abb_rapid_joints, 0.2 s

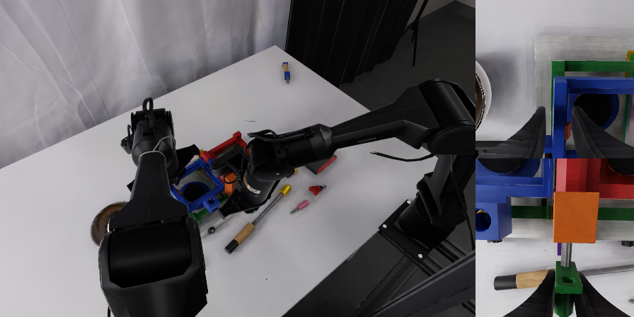R joints 47 110 -79 -9 57 58, 259 4 82, 19 1 -98, 2 -100 0, 16. L joints -28 115 -93 2 63 -28, 401 123 108, 15 -2 -99, 4 -100 3, 23. Camera 0 227 697, 49 -37 -79, -60 -80 0
T_ROB_R: MoveAbsJ [46.9,110.1,-79.1,-9.2,57.1,57.5], vmax, fine, tool0;
T_ROB_R: g_MoveTo 16.1;
T_ROB_L: MoveAbsJ [-27.7,114.7,-92.7,1.6,62.9,-27.6], vmax, fine, tool0;
T_ROB_L: g_MoveTo 22.6;

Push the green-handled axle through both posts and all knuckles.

T_ROB_R: MoveAbsJ [45.5,111.5,-80.4,-9.2,56.5,56.4], vmax, fine, tool0;
T_ROB_R: g_MoveTo 0.8;
T_ROB_L: g_MoveTo 21.6;
